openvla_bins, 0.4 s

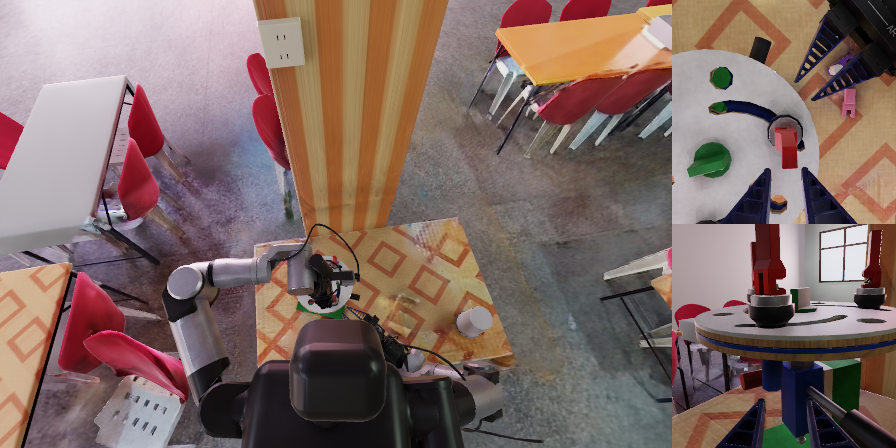R 38 319 1101, -75 -64 17, 65 -67 36, 28. L -19 235 1000, 30 44 85, 13 86 -49, 22. Camera 1314, -2 -48 -88

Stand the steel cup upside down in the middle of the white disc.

139 130 128 125 133 135 79 123 120 116 127 127 125 55
